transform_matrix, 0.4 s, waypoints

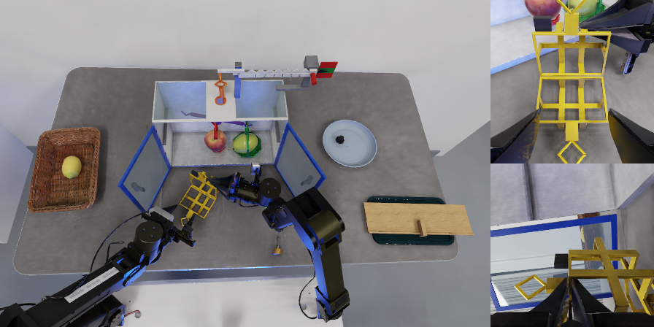R 360 29 108, 34 94 0, -13 5 -99, 3. L 264 111 100, 72 -46 -52, -52 -86 4, 59. Camera 7 -18 1002, 42 -6 -91, -3 -100 5
right matrix: 0.931 -0.133 0.339 0.360 -0.336 0.046 0.941 0.029 -0.141 -0.990 -0.002 0.108; gripper: 0.003
left matrix: 0.461 -0.515 0.723 0.264 -0.241 -0.856 -0.456 0.111 0.854 0.036 -0.519 0.100; gripper: 0.059

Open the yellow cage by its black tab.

right matrix: 0.924 -0.179 0.339 0.361 -0.331 0.073 0.941 0.028 -0.193 -0.981 0.008 0.099; gripper: 0.000
left matrix: 0.467 -0.508 0.724 0.248 -0.239 -0.861 -0.450 0.117 0.852 0.037 -0.523 0.122; gripper: 0.060
